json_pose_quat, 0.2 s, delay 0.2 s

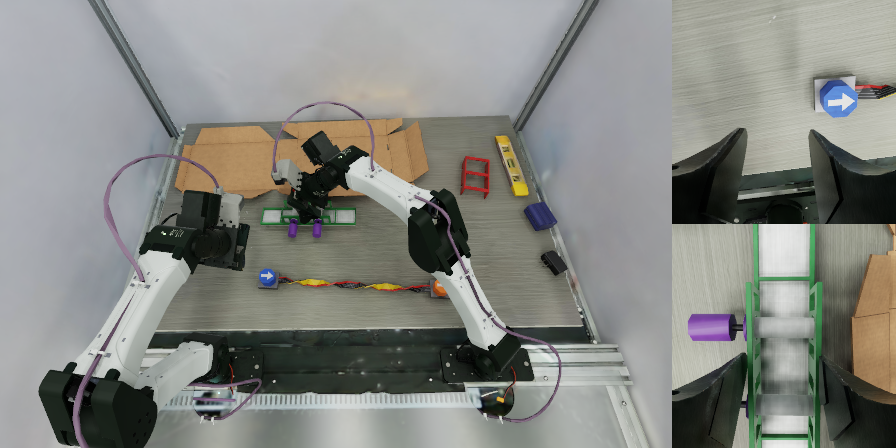R 391 118 67, 2 66 -76, 100 -6 -3, 54. L 221 275 124, 45 -7 -89, -17 -99 -1, 51. Camera -112 24 853, 50 1 -87, -1 -100 -2
{"right": {"position": [0.391, 0.118, 0.067], "rotation": [0.248, -0.687, -0.637, -0.247], "gripper": 0.054}, "left": {"position": [0.221, 0.275, 0.124], "rotation": [0.017, 0.968, -0.082, 0.235], "gripper": 0.051}}

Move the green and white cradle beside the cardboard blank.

{"right": {"position": [0.386, 0.138, 0.075], "rotation": [0.273, -0.661, -0.646, -0.266], "gripper": 0.013}, "left": {"position": [0.221, 0.275, 0.125], "rotation": [0.017, 0.968, -0.083, 0.235], "gripper": 0.050}}
